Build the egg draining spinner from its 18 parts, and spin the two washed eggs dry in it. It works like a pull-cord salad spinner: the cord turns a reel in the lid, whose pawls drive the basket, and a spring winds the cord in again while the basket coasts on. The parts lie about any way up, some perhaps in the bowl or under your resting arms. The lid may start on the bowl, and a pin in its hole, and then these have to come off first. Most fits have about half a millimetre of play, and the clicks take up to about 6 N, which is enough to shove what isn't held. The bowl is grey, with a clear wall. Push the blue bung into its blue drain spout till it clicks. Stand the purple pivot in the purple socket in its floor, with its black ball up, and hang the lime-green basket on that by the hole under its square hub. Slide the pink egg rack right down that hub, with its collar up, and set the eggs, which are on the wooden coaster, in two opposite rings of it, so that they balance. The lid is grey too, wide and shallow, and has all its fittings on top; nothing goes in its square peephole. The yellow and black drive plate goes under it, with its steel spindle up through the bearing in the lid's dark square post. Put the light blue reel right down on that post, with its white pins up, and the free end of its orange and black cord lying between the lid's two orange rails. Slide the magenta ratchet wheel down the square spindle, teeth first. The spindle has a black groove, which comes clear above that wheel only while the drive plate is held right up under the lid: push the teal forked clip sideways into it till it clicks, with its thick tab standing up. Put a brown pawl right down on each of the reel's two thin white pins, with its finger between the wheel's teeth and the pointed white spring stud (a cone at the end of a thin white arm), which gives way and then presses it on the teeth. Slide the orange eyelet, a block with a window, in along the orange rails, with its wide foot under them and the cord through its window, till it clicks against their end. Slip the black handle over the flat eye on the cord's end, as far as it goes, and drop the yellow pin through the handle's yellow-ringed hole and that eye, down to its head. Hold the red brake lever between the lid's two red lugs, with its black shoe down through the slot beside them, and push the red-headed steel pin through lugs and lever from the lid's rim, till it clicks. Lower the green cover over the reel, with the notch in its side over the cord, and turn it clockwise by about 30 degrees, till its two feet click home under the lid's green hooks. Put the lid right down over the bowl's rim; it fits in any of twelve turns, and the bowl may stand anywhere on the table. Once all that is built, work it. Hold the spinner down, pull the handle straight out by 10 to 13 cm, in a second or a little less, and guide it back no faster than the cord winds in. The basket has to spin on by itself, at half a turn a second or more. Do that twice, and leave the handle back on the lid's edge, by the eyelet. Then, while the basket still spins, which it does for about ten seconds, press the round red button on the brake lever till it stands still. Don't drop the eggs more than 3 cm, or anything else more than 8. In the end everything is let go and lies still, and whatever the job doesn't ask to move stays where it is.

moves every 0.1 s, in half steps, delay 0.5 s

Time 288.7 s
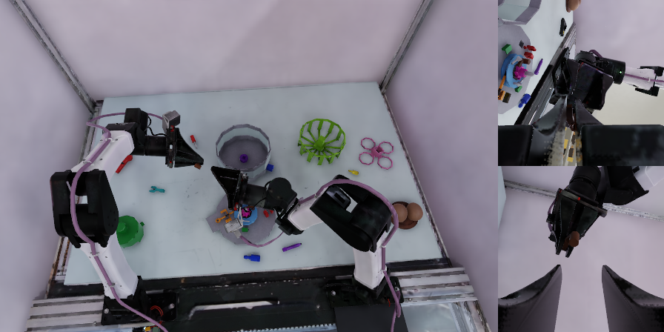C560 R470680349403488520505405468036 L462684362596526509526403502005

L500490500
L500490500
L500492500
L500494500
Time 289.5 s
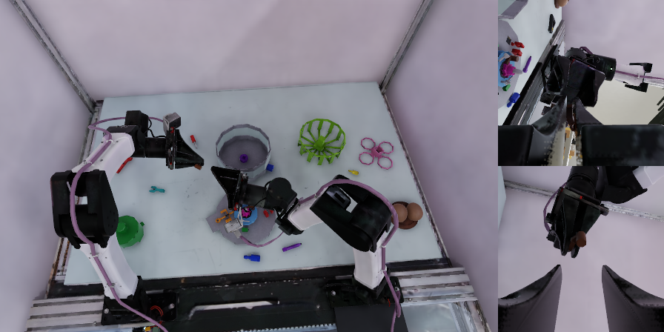C560 R470680349403488520505405468036 L463682360598520508520402505005

L500504502
L500504502
L500504502
L500504502
L500504502
L500504502
L498504502
L498504502
R488496499498498500500 L500504502
R474494500 L500504502
R474496500 L500504500
R474502502 L498504502
R479510506494504496500 L500504502
R479510508492504495500 L500504500
R483508511494506496500 L500504500
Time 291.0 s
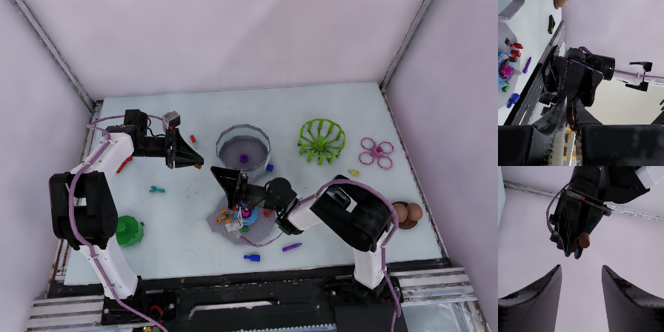C560 R469680349403488519506405468036 L463681360598520508520402504005

R487508513494506496500 L500504500
R487510515494508496500 L500504500
R485510515494506498500 L500504500
R483508515496506498500
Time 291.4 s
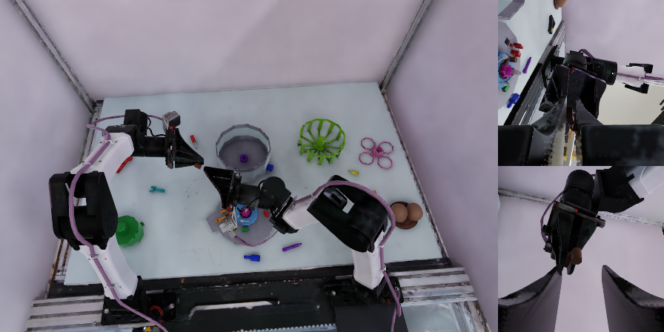C560 R465678348402487516507406468036 L463681360598520508520402504005

R491510513496506498500
R497508514496506498500
R501508512496506498500
R501508510496506498500
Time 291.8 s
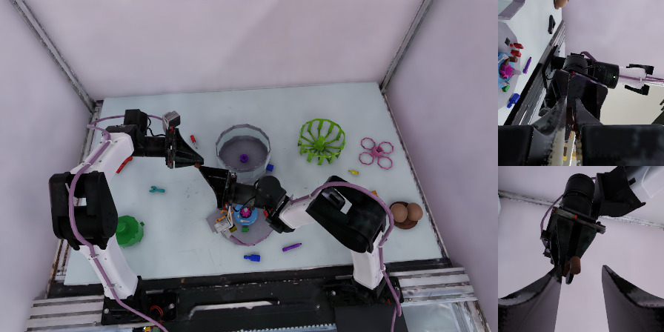C560 R462678348402487516507405468036 L463681360598521508520402504005

R501506510496506498500
R501506510496506498500
R501506508496506498500
R502502506
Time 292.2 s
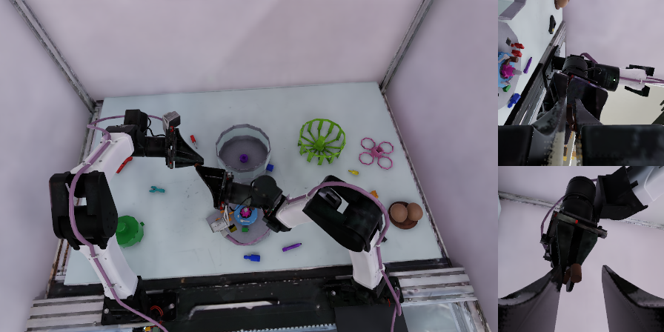C560 R460678348402488516507405469036 L463681360597521508521402504005

hold
hold
R500496500
R500494498
R500494498
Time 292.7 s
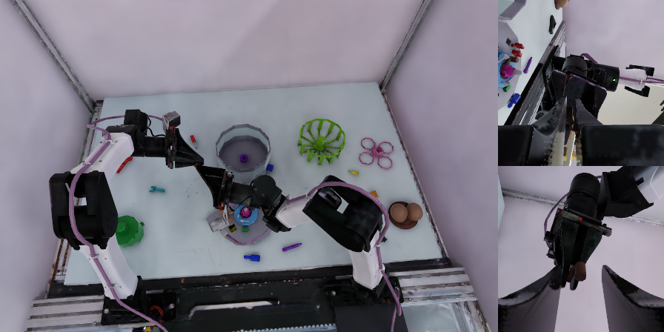C560 R460679349402489519505405470036 L463681360597521508521402504005

R500494498
R500494498
R500494498
R500494498
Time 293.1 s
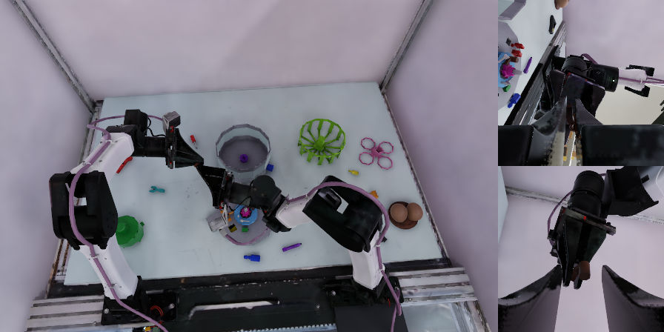C560 R460680350403490520504404471036 L463681360597521508521402504005

R500494498
R500494498
R500494498
R500494498
R500494498
R502494500
R502494500
R502496500
R502494500502498502464
R502494500502498502464
R502494500502498502477
R502496500502498500490
R502496500502500500490
R502496502502500500490
R502496502
R502496500
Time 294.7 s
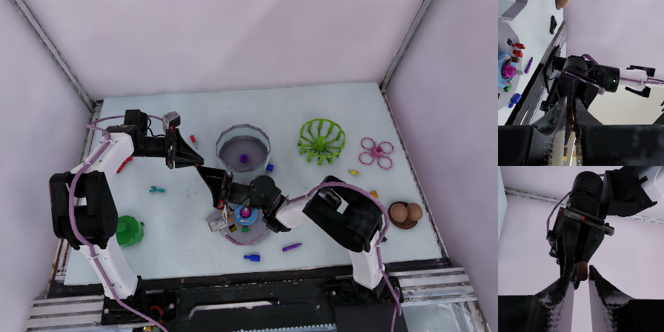C560 R460680350403490520504405471010 L463682360597521508521402504005

R502496500
R500496500
R500496500
R500496498
R500496498
R500496500
R500496500
hold
R500496500
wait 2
L500500500500502500526
L500500500500502500526
L500500500500500500523
L500496502
R502506504 L500492504
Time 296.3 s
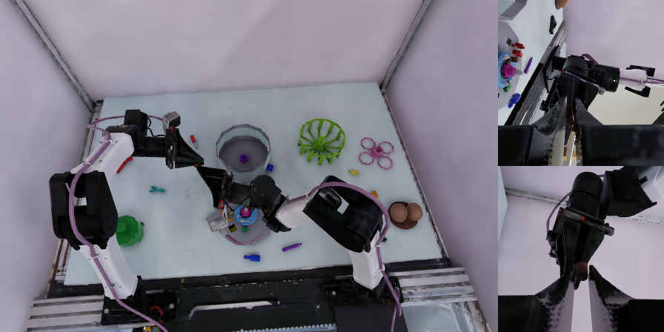C560 R460680350402490519504404471010 L463682360597521508521402504005

R502508504 L500492504
R500508502 L500492504
R500506502 L500492504
R500506502 L500492502
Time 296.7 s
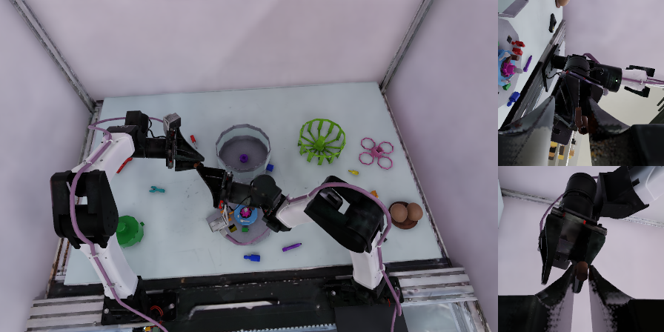C560 R460678349402489518505405469010 L463683360597521508521402506029

R502506504 L500492502
R500506502 L500492502
R500506502 L500492500
R500506502 L500494500
R502506502 L500494500
R500506502 L500494500
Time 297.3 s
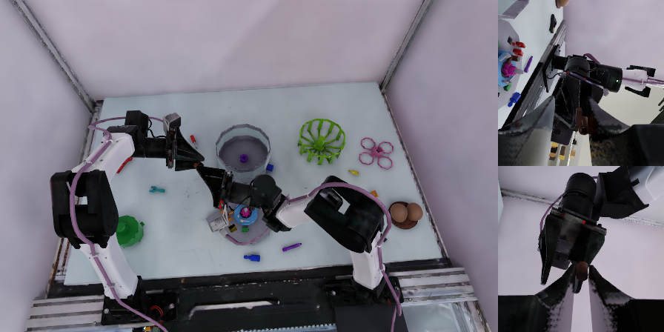C560 R460678349402489518505405469010 L463683360597521508521402505029

R500506502 L500494500
R500506502 L500494500
R500506502 L500496500
R500506500
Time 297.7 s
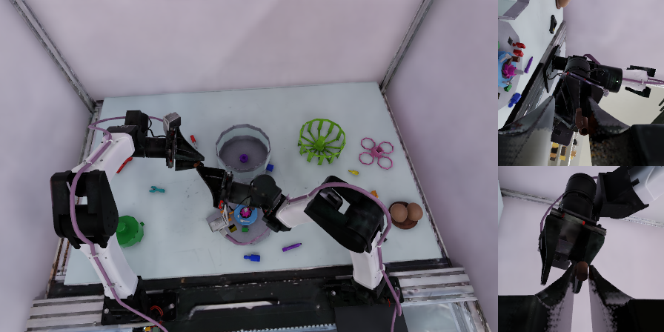C560 R460678349402489518505405469010 L463683360597521508521402505029

R500506500
R500506500
R500506500
R500506500
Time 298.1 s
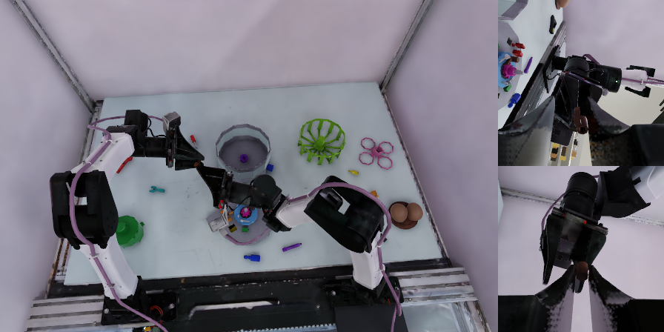C560 R460678349402489519505405469010 L463682360597521508521402504029

R500506500
R500506500
R500506500
R500504500
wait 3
R502502502
R504502504
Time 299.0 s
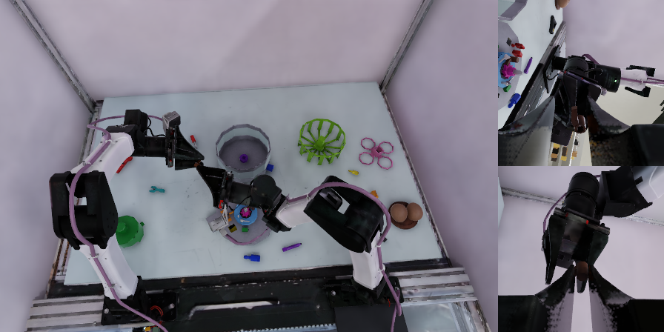C560 R460678349402489519505405470010 L463682360597521508521402504029

R502502502
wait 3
R502508494489504493490
R507514487477508486490
R513520485466514477490
R520518480460518473490
R520512474456518470490
R522524474454520468490
R526544478449522464490
R528554478447522462490
R528552478449522460490
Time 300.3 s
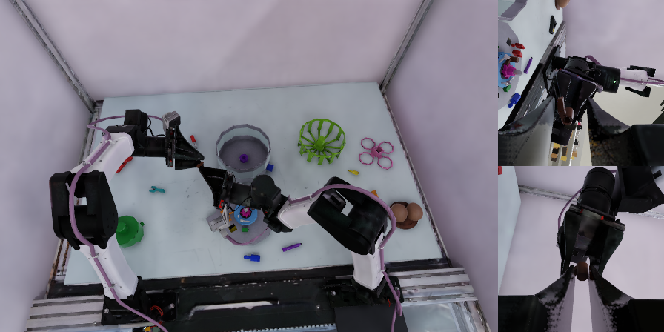C560 R462681350403496524498402478010 L463682360597521508521402504029

R526536478451522464490
R526522478453522466490
R526520474453522466490
R530522470453522466490
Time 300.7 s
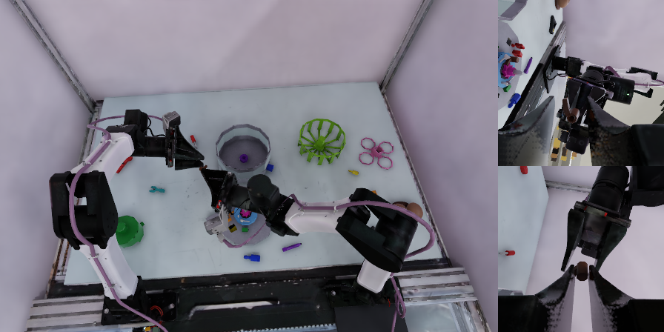C560 R464681347406512531486401498010 L463682360597521508521402504029

R533524469453522466490
R537526465453520466490
R537522465453520466490
R539522465451520466490
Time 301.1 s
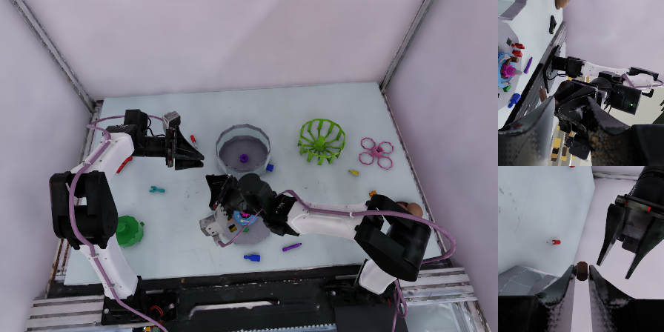C560 R467687346413535536472407522010 L463682360597521508521402504029

R541526467451520464490
R541538463449520462490
R543552459447520458490
R548556458445520457490
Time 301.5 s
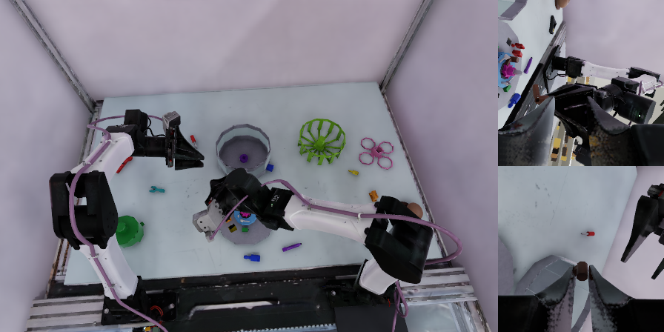C560 R469691344423554535463418544010 L463682360597521508521402504029

R550550456447520458490
R550542456447518460490
R550538454445518461490
R550536454445518461490
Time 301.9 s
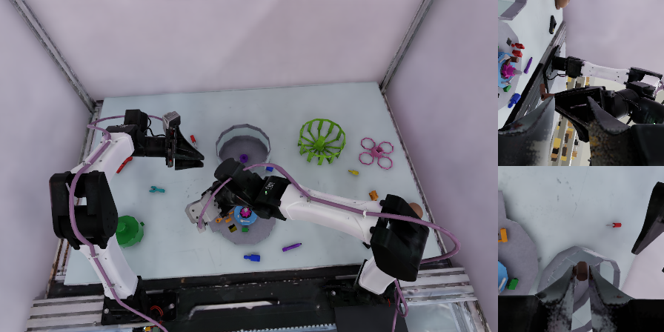C560 R471690342433568530460433563010 L463682360597521508521402504029

R552536452443518461490
R552536452443518461490
R552534452443518461490
R548536454454514470490
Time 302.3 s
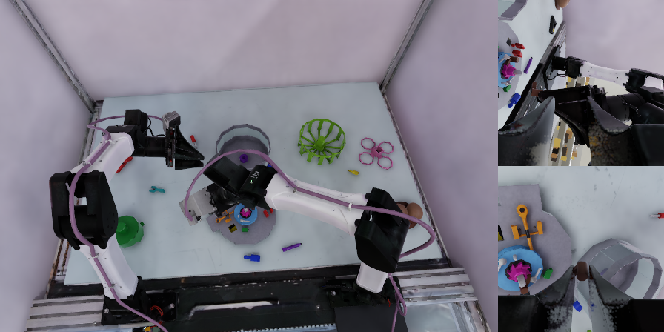C560 R474695339448583521458454579010 L463682360597521508521402504029

R544538453466508477490
R540540457477502484490 L486498499
R531544462483500489490 L472496500
R527538468485498491490 L454492498
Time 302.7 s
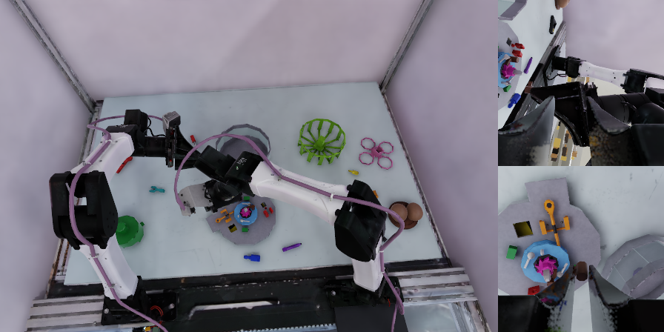C560 R477700337462592507462478590010 L463682360597521508521402504029

R516522475488498495490 L444498495
R508508481490498499490 L441504489492498499500
R508506481490498499490 L457506484490498499500
R512506479490498497490 L467504483492500497500
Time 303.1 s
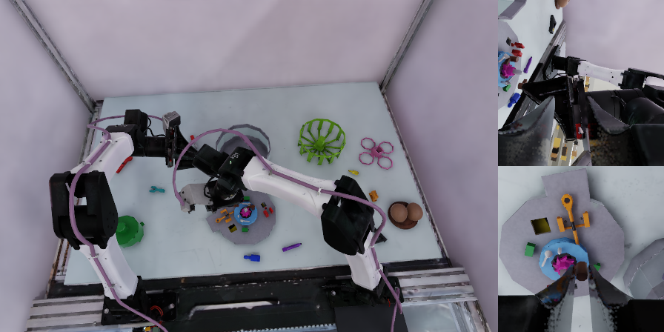C560 R480705335470595498466491594010 L463681360597521508521402503029

R514506477490498497490 L473502486494500498500
R514506479490498495490 L473502492
R511502485492498497490 L472504494494500500500
R507496491 L470504496494498500500
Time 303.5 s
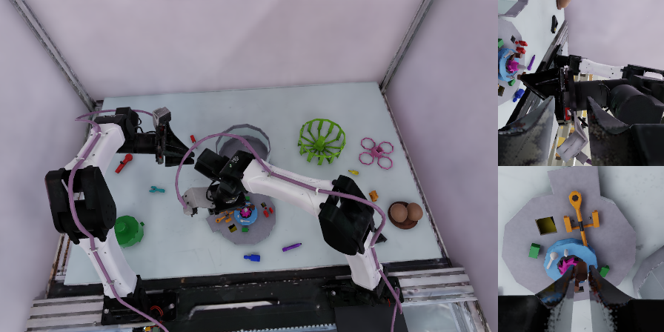C560 R481708334471596497466493594010 L456679361597522509522402501029

R507496493 L472504496494498500500
R506496496 L474506494494500500500
R506496498 L480508494494500500500
R504496500 L484510497494500502500
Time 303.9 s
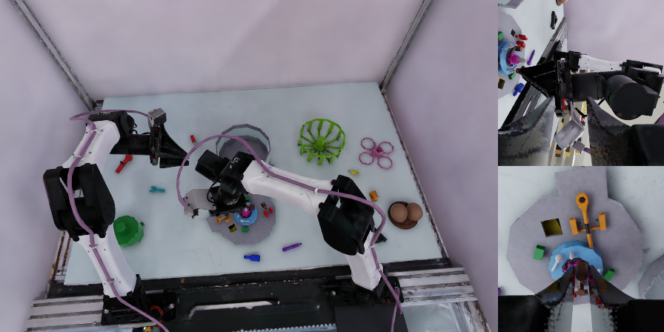C560 R482709333472596494466496594010 L453678360597521508521402502029

R502496502 L489512493492500501500
R500496502 L490512495492498501500
R500496502 L490512497494498502500
R500496502 L490514499494498502500
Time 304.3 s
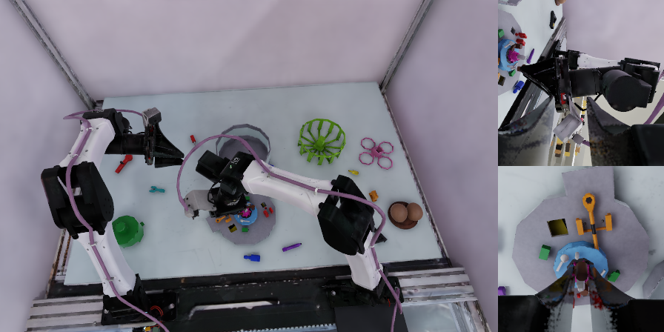C560 R482709331472596491466498594010 L450677360598520509520402501029

R500496502 L492514497494500502500
R500496502 L494512498494500502500
R500496502 L496512498
R500496502 L498508496
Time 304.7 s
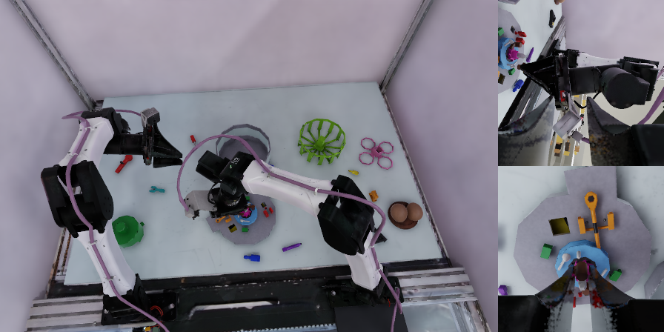C560 R483709331473596491466499594010 L449677359598520508520402502029

R500496502 L500504496
R500494504 L500502498
R498494504
R498496504
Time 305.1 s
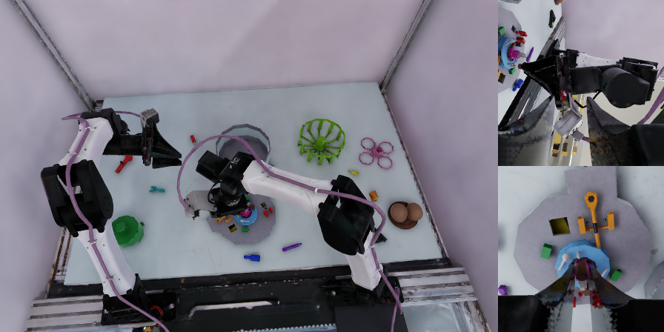C560 R483709331473596491466499594010 L449678360598520509520402503029

R498496502
hold
hold
hold
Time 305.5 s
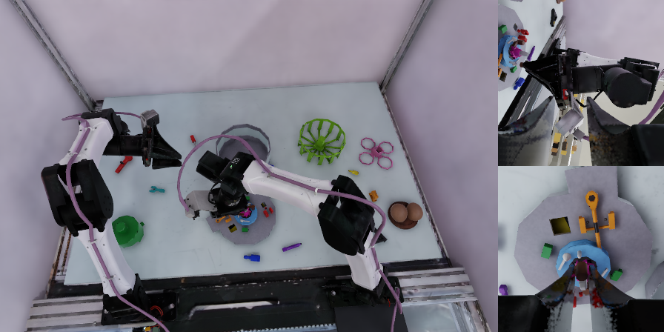C560 R483709331473596491466499594010 L448678359597521508521402504029

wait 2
R498504498502496498490
R498508494502494498490
R499512492502492496490
R502514494502492496490
R502518494502494494490
R505522492500494494490
R503522492500496496490
R503520492
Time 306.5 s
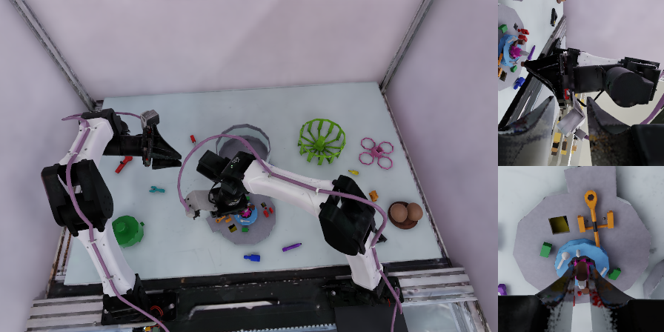C560 R483709331473596491465498594010 L448678359597521508521402504029

R501518492
R496512496
R494512496
R494512496
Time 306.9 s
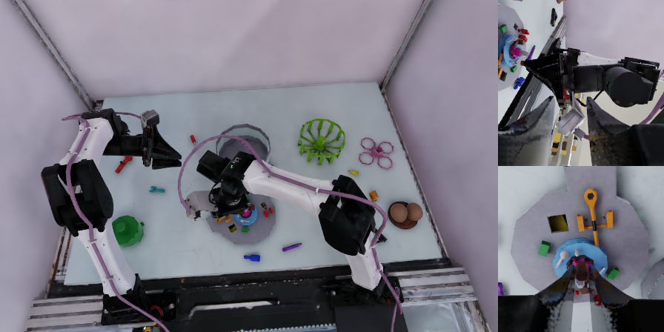C560 R483709332473596492463498593010 L448678359597521508521402504029

R496512496
R496512494
R498508496
R498506498
R500504500
